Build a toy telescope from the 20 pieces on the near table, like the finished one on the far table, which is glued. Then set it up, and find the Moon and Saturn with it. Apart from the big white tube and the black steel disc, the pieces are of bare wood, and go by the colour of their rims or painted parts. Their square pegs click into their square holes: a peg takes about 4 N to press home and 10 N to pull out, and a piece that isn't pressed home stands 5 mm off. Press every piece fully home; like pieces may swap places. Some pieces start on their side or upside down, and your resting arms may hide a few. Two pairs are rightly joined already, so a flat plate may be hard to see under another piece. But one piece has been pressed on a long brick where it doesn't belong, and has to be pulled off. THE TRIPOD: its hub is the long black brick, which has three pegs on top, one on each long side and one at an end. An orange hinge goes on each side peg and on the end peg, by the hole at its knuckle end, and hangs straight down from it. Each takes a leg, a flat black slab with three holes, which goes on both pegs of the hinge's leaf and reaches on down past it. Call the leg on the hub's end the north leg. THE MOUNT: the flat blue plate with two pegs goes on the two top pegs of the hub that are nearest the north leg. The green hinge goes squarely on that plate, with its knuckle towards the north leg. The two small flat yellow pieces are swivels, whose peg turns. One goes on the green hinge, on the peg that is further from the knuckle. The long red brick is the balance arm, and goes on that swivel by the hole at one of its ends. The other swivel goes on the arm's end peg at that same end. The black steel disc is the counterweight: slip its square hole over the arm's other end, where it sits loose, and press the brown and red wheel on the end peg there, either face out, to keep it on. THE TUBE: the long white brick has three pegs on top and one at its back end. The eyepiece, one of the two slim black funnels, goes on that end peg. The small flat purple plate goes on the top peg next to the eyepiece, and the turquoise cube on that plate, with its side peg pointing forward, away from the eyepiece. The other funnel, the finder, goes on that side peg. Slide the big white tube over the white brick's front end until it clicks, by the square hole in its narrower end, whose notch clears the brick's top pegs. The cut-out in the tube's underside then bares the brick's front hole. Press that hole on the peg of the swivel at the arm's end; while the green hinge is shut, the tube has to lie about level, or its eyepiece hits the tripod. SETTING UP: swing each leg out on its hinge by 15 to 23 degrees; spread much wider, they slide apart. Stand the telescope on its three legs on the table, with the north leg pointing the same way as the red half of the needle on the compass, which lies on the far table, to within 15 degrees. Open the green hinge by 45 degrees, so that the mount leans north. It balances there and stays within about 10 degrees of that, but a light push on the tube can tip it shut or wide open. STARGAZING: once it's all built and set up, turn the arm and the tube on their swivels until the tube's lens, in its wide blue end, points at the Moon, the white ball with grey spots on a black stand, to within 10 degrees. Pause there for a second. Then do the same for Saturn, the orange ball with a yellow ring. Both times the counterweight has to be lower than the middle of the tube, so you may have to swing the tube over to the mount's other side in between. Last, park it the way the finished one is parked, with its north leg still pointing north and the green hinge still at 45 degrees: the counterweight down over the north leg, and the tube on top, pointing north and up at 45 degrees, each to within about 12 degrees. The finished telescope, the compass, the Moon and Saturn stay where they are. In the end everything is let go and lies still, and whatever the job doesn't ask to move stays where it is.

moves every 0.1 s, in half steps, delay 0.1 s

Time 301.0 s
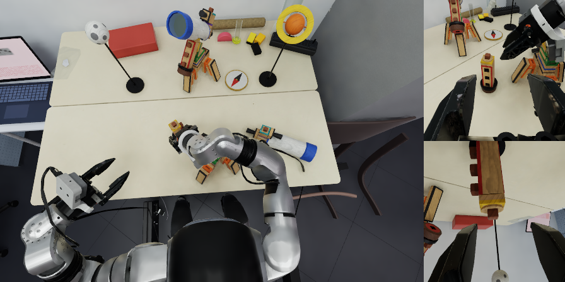C574 R470637299454574549424495436048e532615269 L441612269561528574577500437047e422625204

R488514527510506499500 L486496499
R493504516 L488496499
R495498510 L490496501
R500494506 L490496501
R498494504 L492498502
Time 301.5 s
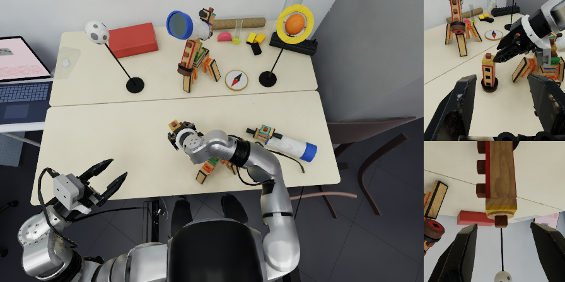C574 R468640303457572555422500438048e530617269 L441612268561528574577500437047e422625204

R498494504 L492498502
R498494504 L494498502
R498494502 L496498502
R498494502
R498494500
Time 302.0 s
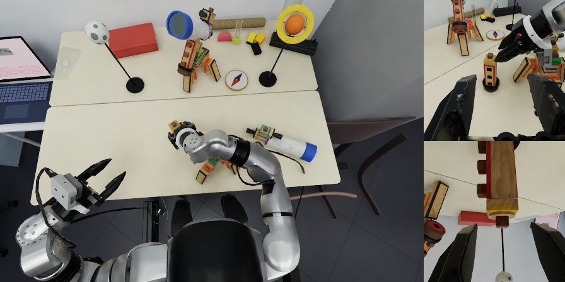C574 R468640303457572555421500438048e530617269 L440611269560528575578500437047e422625204

R498494502
R498494500
R500496500
hold
hold
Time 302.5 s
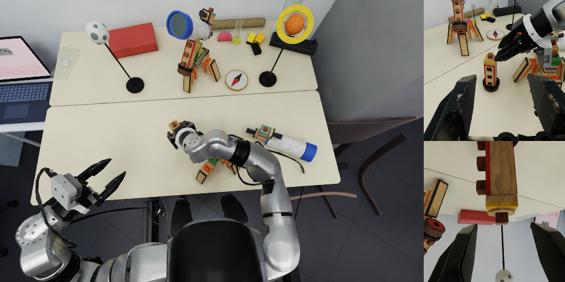C574 R468639304456571555421500438048e529616269 L440611269560528575578500437047e422625204

hold
R491518514
R480534527
R480540535
R486536531
R493524522
R495516514
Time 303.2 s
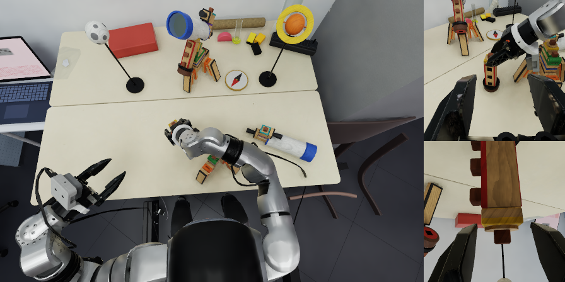C574 R464645308456571554422498438048e526617269 L440611269560528575578500438047e422625204

R500508508502500498492
R500506504502500498492
R500504502500500498495
hold
hold
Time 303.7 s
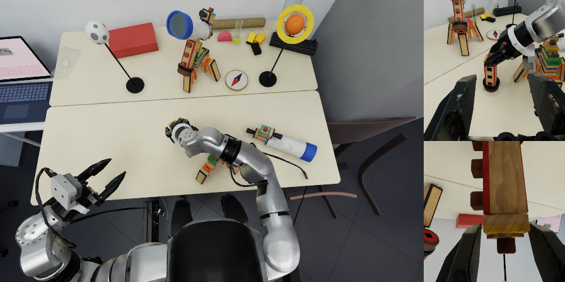C574 R464646309456571555421499438041e525617268 L440611269560528575578500438047e422624204

hold
R500502498500498498480
R500502500500500498480
R500500500502500498488
R502500500500500500490
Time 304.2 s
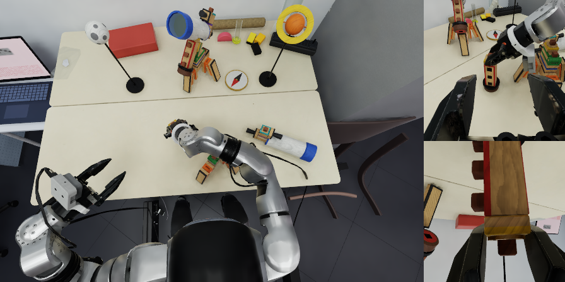C574 R464646309456572554421499438031e525616268 L440611269560528575578500438047e422624204

R502500500500500500490
R502500500500500500490
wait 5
Le501480476
Le505458456
L504492498e507442448
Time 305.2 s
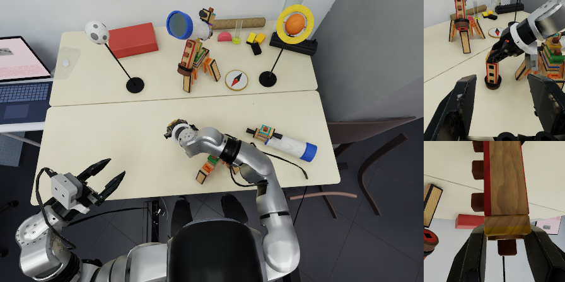C574 R464646309456572555422500438031e525616268 L439613269559530575579499439047e422623202

L504484500508502498500e509438454
L502484502508500498500e508446466
L502484504508500498500
L500488504506500498500
hold
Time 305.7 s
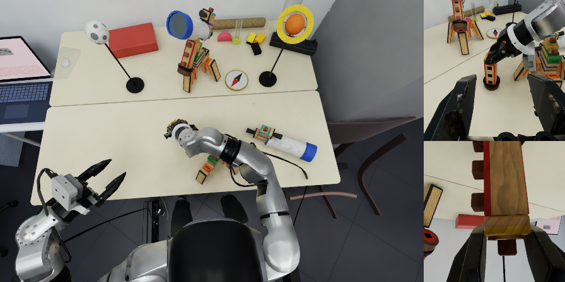C574 R464646309456572555422500438031e525616268 L440611268560528575578501437047e423614194

L498504502
L498504500
L498504500
hold
hold
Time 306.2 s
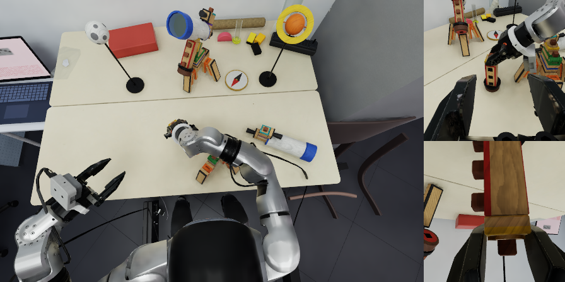C574 R464646309456572555422500438031e525616268 L440611269560528575578501438047e423612194

hold
hold
R500484500 L504502500500500498505
R498468500 L506502502502500496505
R500428498498500504490 L516504505505504490500
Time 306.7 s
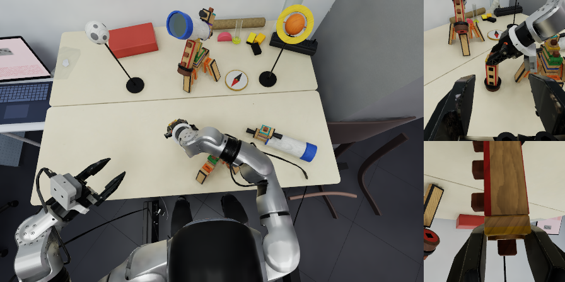C574 R465645309457572555421500438031e525614269 L439611269559527576579500438051e423613194

R500396498496500508490 L524508505507506484500
R510374493487504519490 L534510508509508479500
R515368485478506531490 L539512510509510475500
R521374479472506540490 L545512513512512473500
R521380475469506546490 L547512513514514471500
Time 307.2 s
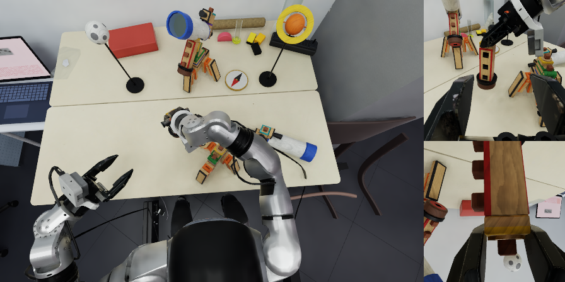C574 R467623309451570552419487442031e527606270 L444612271565514575576495435051e423617195

R521392475469506550490 L549514513514514469500
R521398475469508550490 L549514513512514469500
R520408473469508552490 L551516511512514471500
R522420473467506550490 L551516511512514471500
R521432475467506550490 L551516511514514473500
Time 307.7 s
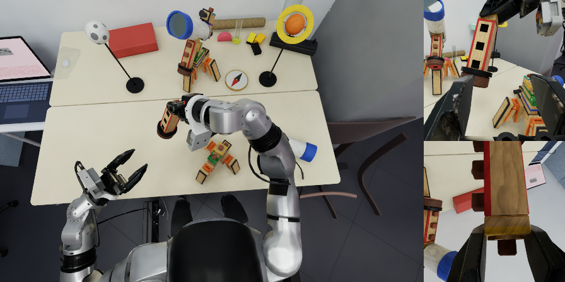C574 R474603306433561542426448456031e535602270 L453613275571489570568486428051e424626198

R521438475469506550490 L551516511514514473500
R523448475469508552490 L554516509514514473500
R523454475469508552490 L554516509512514473500
R523466475471508552490 L554516509513514475500
R523472475471508550490 L554516509513516475500
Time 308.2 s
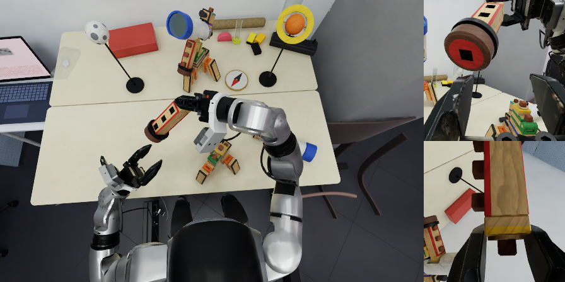C574 R480594302417543536448417479031e542609269 L462615278570465562559480422051e429638205

R525484475473508551490e535554482 L554514509515516475500
R525488477473508553490e533558478 L556514509515516475500
R525502477473510551490 L556512507515516475500
R523508475473508553490 L558510505515516475500
R525520477473508553490 L558506505515516477500
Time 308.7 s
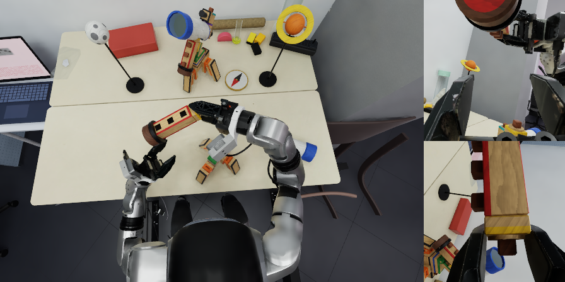C574 R486596298409521536479402504031e548624263 L470618282564443552549477416051e439649213

R525528477475508551490 L558504505517516477500
R523532479479508545490 L554498505515514483500
R519534481482508541490 L550492503513514487500
R515534485486506533490 L544484501510512493500
R513532487490506529490 L540480498508510494500
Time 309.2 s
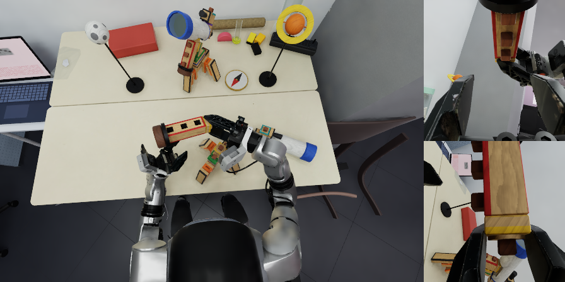C574 R492606295409499542513405527031e550641251 L478619285556429543540477411051e449654220

R507520488497502520490 L534480496508508496500
R501510488499500514490 L530480496506508498500
R497500490502498508490 L526484494506508500500
R494498492 L525486491506508502500
R494496494 L523488489506508502500
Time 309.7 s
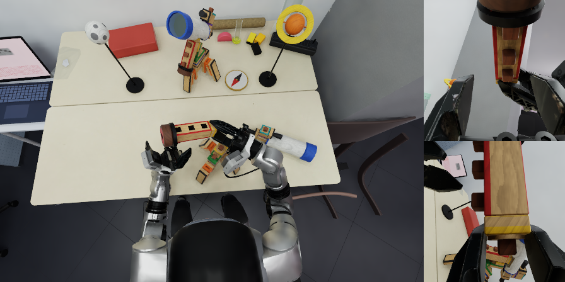C574 R494611294412492546525408531031e549647243 L480617286554427542539477411051e451655222

R494496494 L523488489506508502500
R494496494 L521488489506508500500
R494498494 L521490489506508500500
R494498494 L517490489506506500500
R494500494 L511492491504504502500
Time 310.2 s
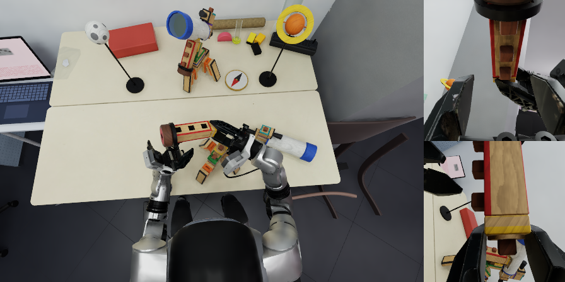C574 R494611294412490546526408530031e549647243 L482617286555427540537478410051e451655223

R496498496 L506494494
hold
hold
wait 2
L511480511502500494500
L523458519505498488500
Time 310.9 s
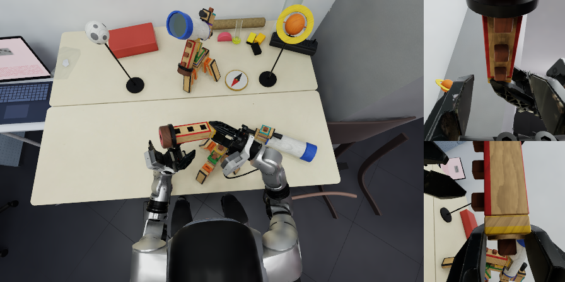C574 R494611294411490545526408530031e549647243 L483615285556427538536480409051e452655224

L529452522505498486500
L527462520503498488500
L519470513502498492500
L515478513502498494500
L509488511
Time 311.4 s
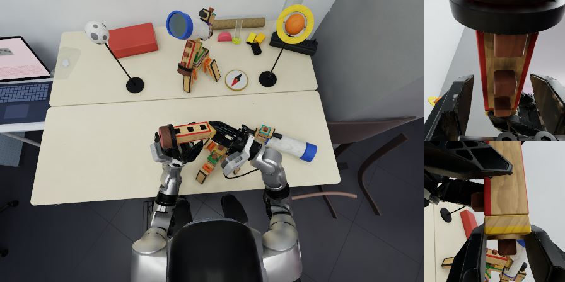C574 R494611294411490545526408531031e549647243 L488606289549420536535481408051e457655230

L508494506
L504500504498498498488
L502500502498498500488
L502500502500500500493
hold
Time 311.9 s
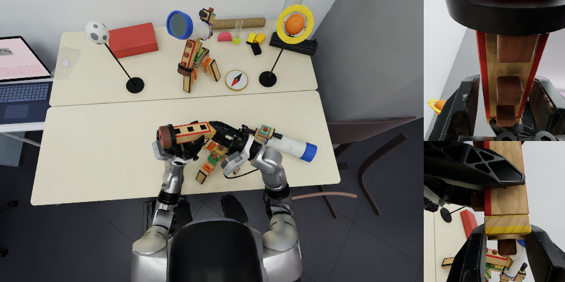C574 R494611294411490545526408531031e549647243 L489605290548420536536480409040e458655231

hold
hold
L500502500500500500479
L500500500500500500479
L498500500500500500488
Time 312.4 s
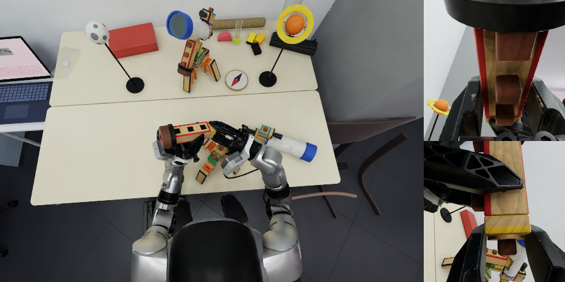C574 R494611294411490545526408531031e549647243 L490605290548420536535480409031e458654231

L500500500500500500489
L500500500500500498489
hold
hold
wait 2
R500500500500500500518
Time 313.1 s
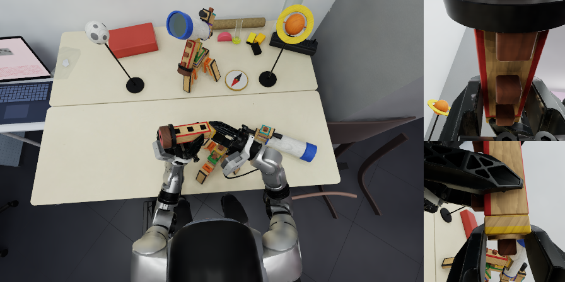C574 R494611294411490545526408531031e549647243 L490605290548420536535480409031e458654231

R500500500500500500518
R500502500500500498513
R500506502
R500506502
R500504502
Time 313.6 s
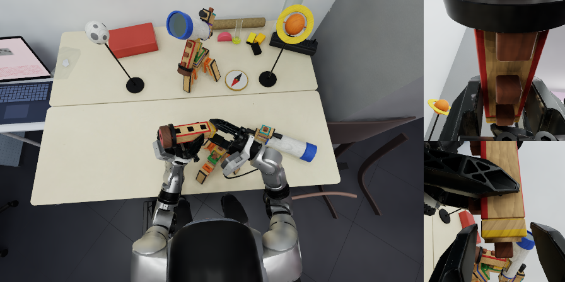C574 R494610293411489545526408530048e549647243 L490605290548420536535480409031e459654231

R500504502
R516506495
R533508488
R573510482490504497500
R603510480484506495500
